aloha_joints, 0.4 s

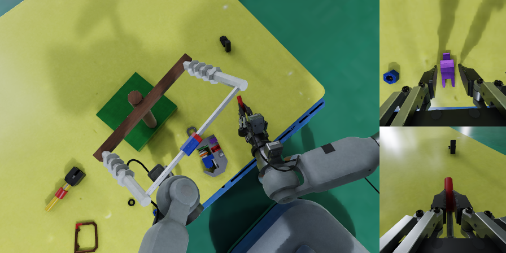R joints -25 54 -52 100 70 17 87, 532 -202 48, 78 -40 -48, -46 -89 0, 14. L joints -21 -56 82 -89 -154 26 -58, 472 138 15, 3 2 -100, 0 -100 -2, 34. Camera 463 91 957, 14 -13 -98, -67 -74 0
[-0.363, -0.983, 1.429, -1.562, -2.679, 0.460, -1.019, 0.34, -0.444, 0.947, -0.910, 1.737, 1.219, 0.294, 1.518, 0.13]

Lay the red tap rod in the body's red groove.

[-0.363, -0.983, 1.429, -1.562, -2.679, 0.460, -1.019, 0.34, -0.952, 1.281, -0.214, 1.665, 0.784, 0.004, 1.529, 0.00]
